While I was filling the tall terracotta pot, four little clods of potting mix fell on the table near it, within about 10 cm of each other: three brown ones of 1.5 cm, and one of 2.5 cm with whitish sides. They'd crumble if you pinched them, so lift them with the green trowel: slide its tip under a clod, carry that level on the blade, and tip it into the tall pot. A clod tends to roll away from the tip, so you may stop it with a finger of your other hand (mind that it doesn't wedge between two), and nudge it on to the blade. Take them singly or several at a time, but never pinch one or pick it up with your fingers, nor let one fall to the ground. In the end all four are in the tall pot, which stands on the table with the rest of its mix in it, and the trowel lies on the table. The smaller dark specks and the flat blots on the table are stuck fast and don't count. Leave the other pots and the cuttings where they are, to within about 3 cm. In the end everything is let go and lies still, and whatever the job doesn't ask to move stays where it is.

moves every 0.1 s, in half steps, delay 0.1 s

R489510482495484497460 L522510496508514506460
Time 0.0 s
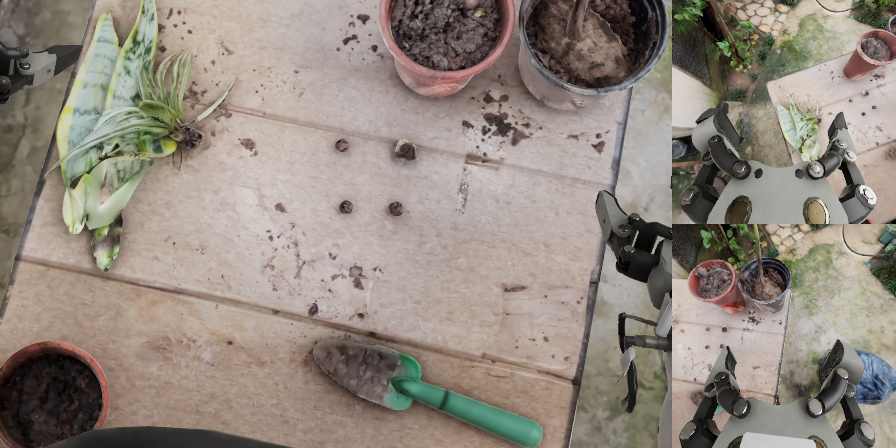C578 R576705301505562578600502492121e558699178 L440695338542559569585502447121e420695220

R476520465492470494460 L541522491513526511460
R480526455489466490460 L548534488514530513460
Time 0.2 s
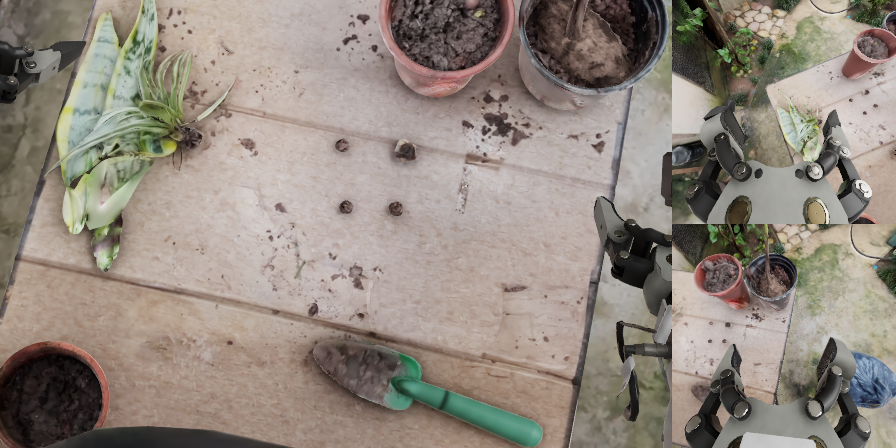C578 R573706299499564577600501500099e560698176 L443696337545556569581507441098e420695220

R478526456489464490468 L548532488514530515460e446490483
R480524455489466490480 L550532487514530515468e433484488
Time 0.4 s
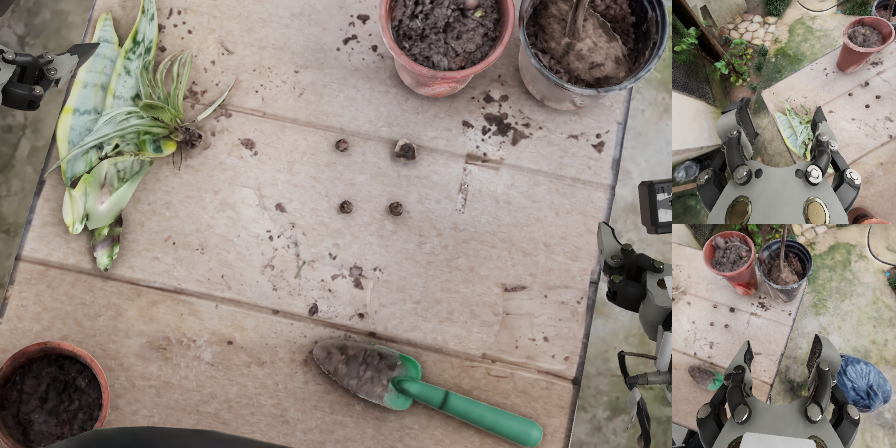C578 R570709295491566574599499514072e563697173 L449698336550554567573515434069e417694218

R480526455489466490491 L548538486515532517483
R480526455489464490500 L550538485514532515495
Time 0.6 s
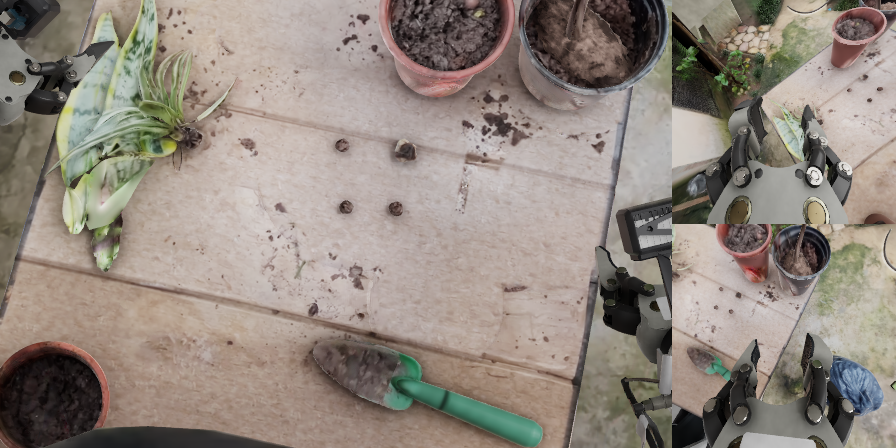C578 R567711291483569570596496527059e567696170 L454701335554553565565523427047e411693217

R480528455489466490500 L550534487514530515500e443480512
R482528455490466492500 L550532487514532515500e431472520
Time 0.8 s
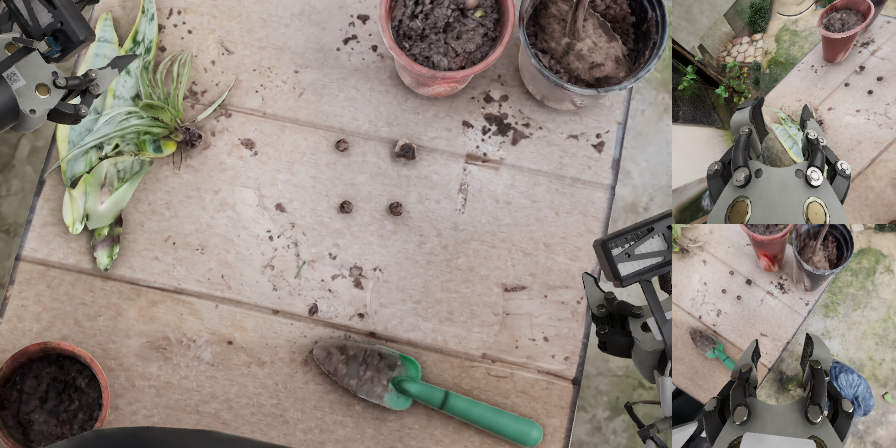C578 R564713287476572565592494540058e571694168 L460704334559552562555531422045e408691218

R478528454490464492500e558470483 L548536486513532517500
R482528455489466490500e563466488 L548534488515532517500
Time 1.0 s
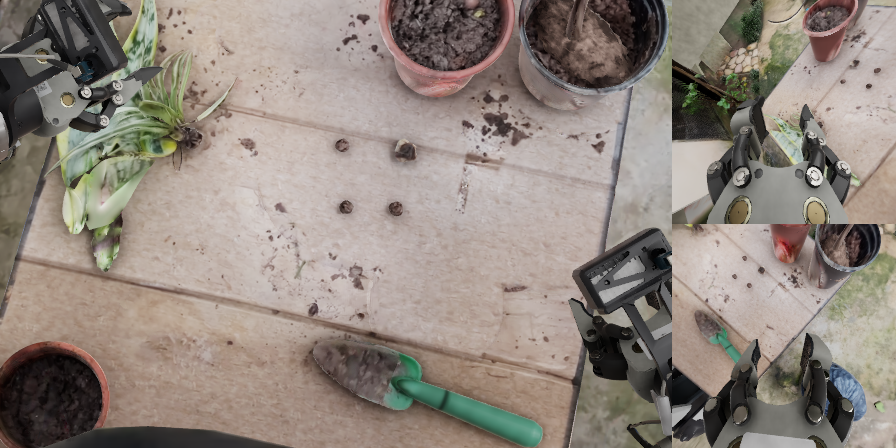C578 R561715282470575559586494551058e576692166 L465707332563552558544538418045e401689220

R478530454487464491500 L551528489516532514500e449468542
R476532455487464491500 L549530489514532515500e445462549
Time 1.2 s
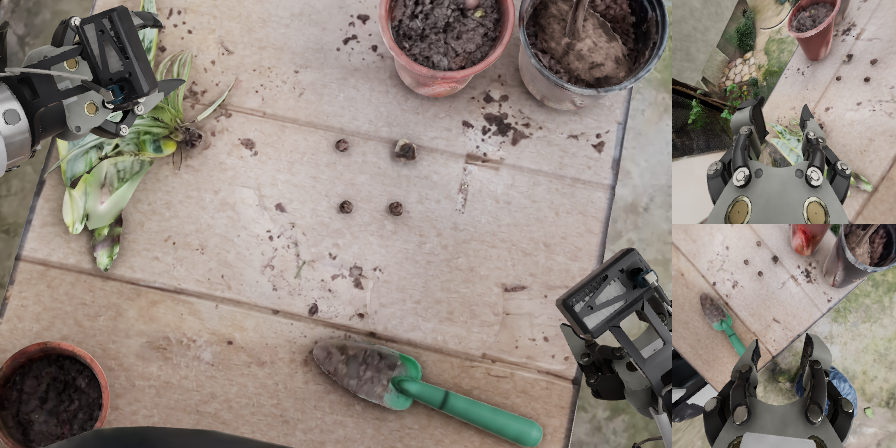C578 R558718278465578552578493562058e582688165 L470710331567552554532545417045e398687223

R476534455489464490500 L546534488515532517500
R474540453489462490500e561458503 L549530489517530516500
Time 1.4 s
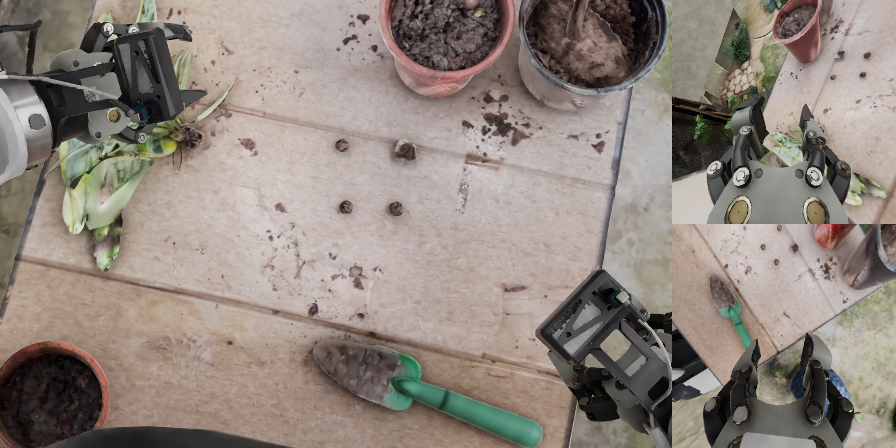C578 R555721273461581544569494572058e586686165 L475713329570553548519551416045e393683228

R473546451489464490500e564454506 L549528491516530514500e484474552
R479552450489466490500 L528514497510518508500e481476540
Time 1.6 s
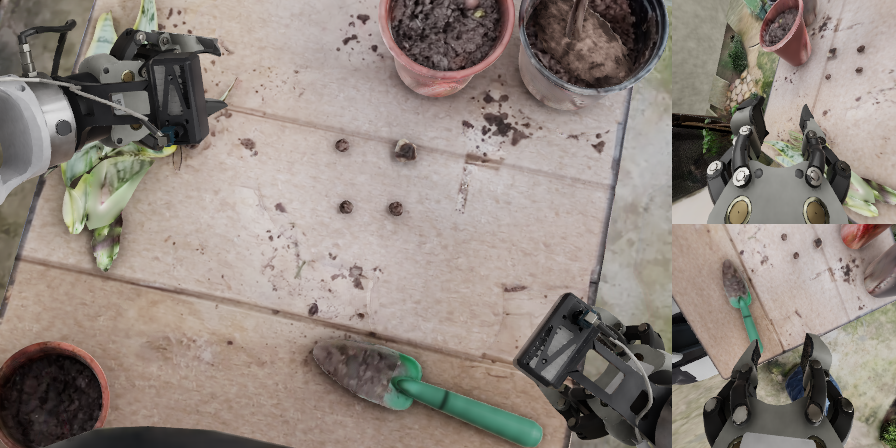C578 R551725269458583536558495581058e591683166 L481716328572554544507557418045e392682232

R480550455492470494500 L504506501503506505500
R481542466493476496500e530476513 L498502500
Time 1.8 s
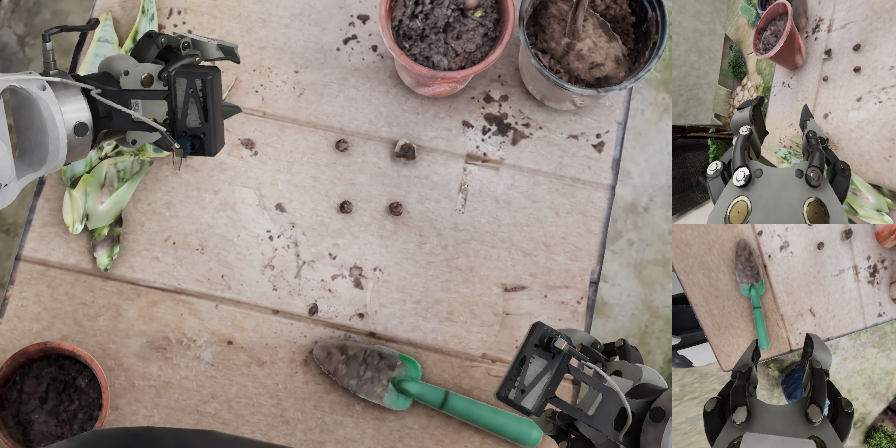C578 R549730264456585528548495588058e595680166 L483718327573554542502559420045e390679236

R485534473493484496500e537472517
R494530477496486493500
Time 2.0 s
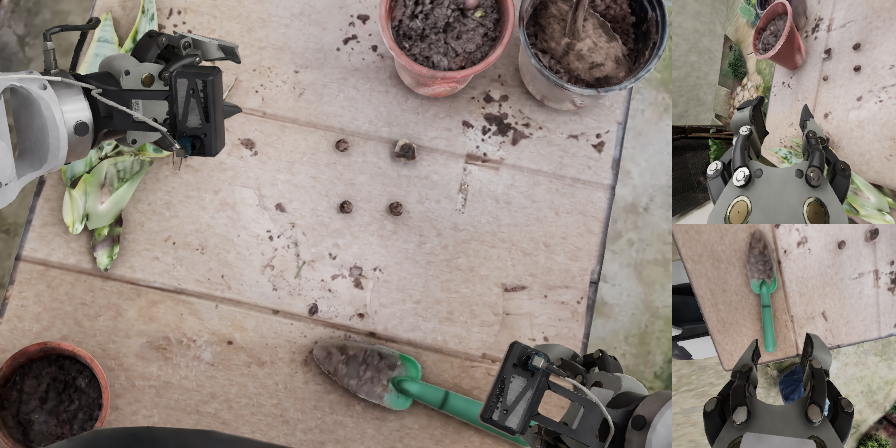C578 R546734261455586523541497591058e597678167 L483718327573554542501560420045e390679236

R494524483497488497500 Le486486510
R492518485498490499500e525480516 Le484484510
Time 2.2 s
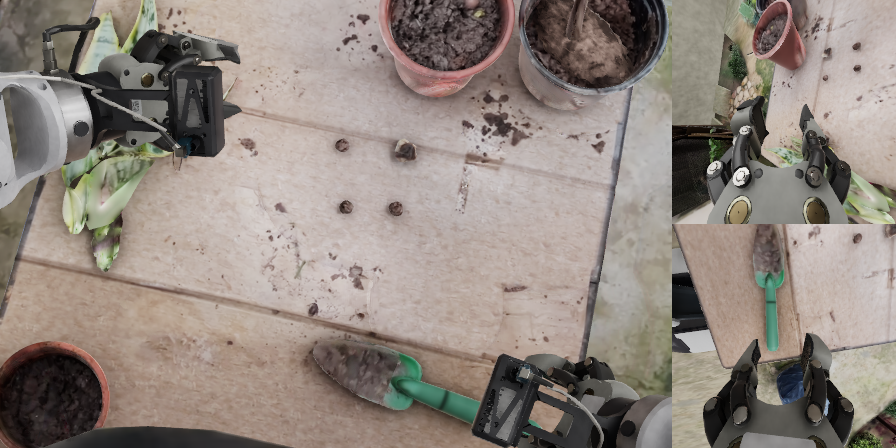C578 R545737259456588520537497593058e599677169 L483718327573554541502559420045e390679236

R494516491498494499500e532472519
R501516489497492497500
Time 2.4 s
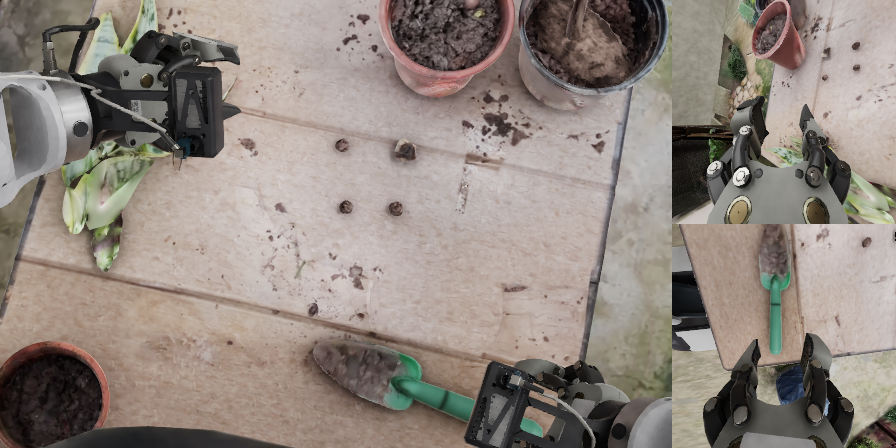C578 R544738258455587518534498594058e601675170 L482718327573555541501559420045e388677237

R500512492497494497500
R498512490498494499500e518482514
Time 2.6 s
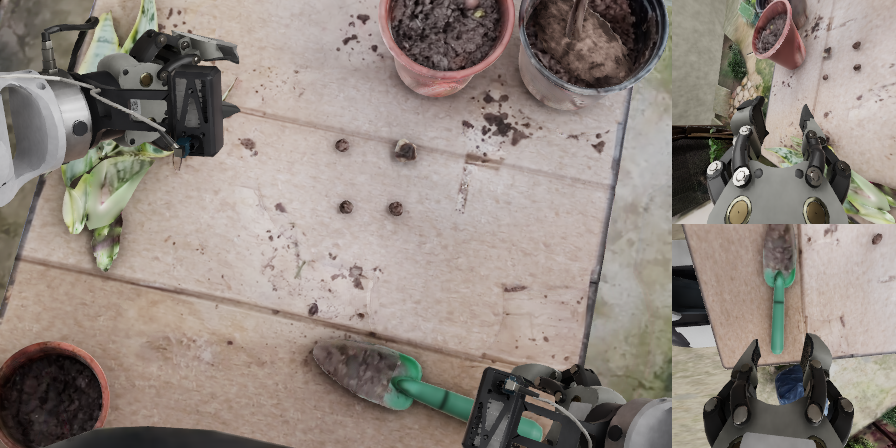C578 R544740257456588516532499595058e602674171 L482718327573555541501559420045e388677237

R496512491e523478517
R504510493499496496500 Le490488509
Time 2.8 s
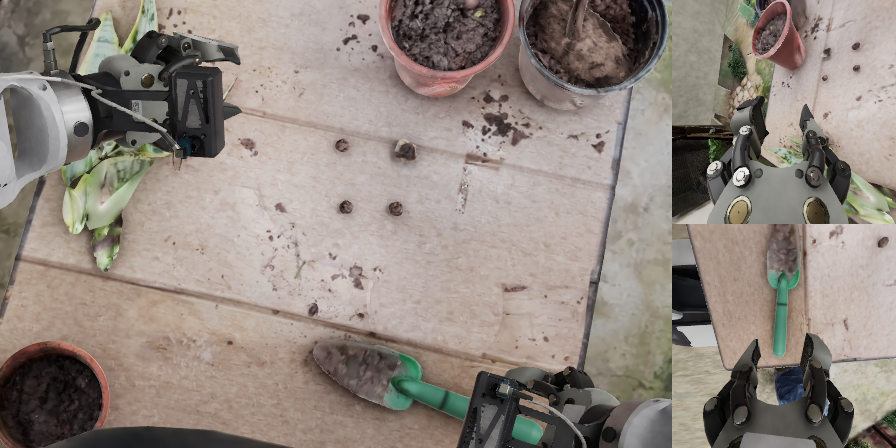C578 R543741256455588515530499595058e604672172 L483718327573555541501559420045e388677237

R503506497 Le489488507
hold
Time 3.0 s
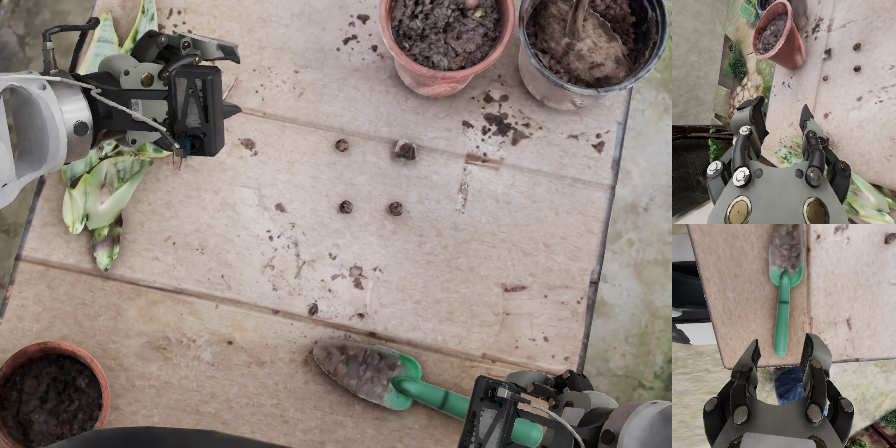C578 R543741255456588514529499596058e605671173 L483718327573554542501559420045e388676238

hold
hold
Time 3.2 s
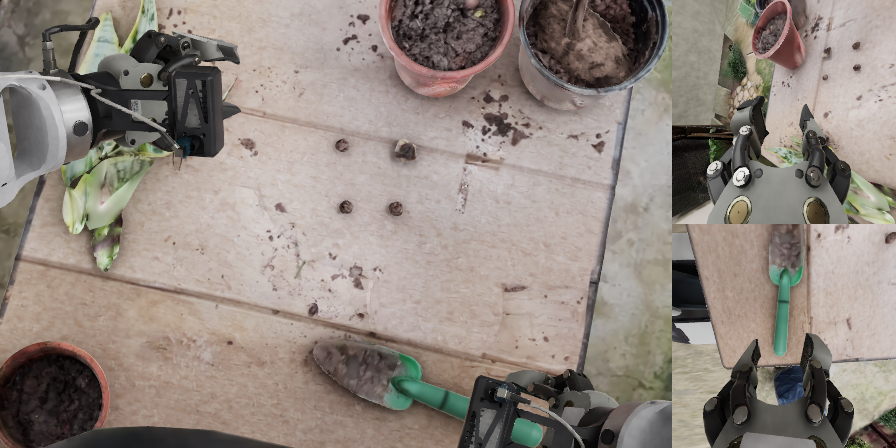C578 R543742255456589514529499596058e605671173 L483718327573555541501559420045e387676238

hold
R492516502
R483532504
R478536504
